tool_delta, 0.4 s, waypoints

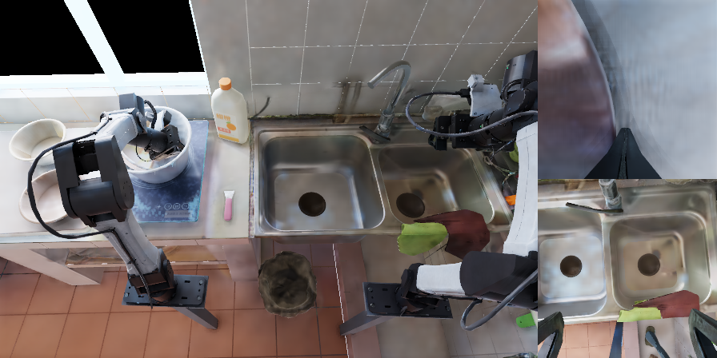R 402 522 417, 2 88 47, 100 -1 -3, 98. L -263 739 560, 47 81 35, 83 -54 13, 0. Camera 1011, 0 85 52, 100 1 0

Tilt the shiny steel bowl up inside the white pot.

R500500500 L483488517498491497500
